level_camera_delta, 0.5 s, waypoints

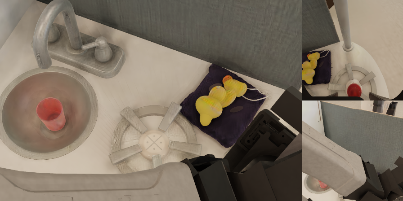R 149 565 156, 49 69 53, 72 2 -69, 61. Camera 655, 0 90 43, 100 0 0

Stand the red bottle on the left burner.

R511517506500503497499
